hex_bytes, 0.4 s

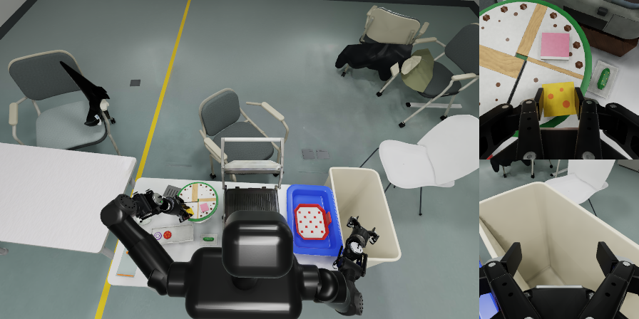R 668 1272 464, 59 44 68, 75 1 -66, 87. L -221 1242 502, 42 89 18, 39 0 -92, 40. Camera 1423, 2 84 55, 100 -2 0

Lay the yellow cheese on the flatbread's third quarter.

80080080080080080000099E69A8B688480A6F2FFF
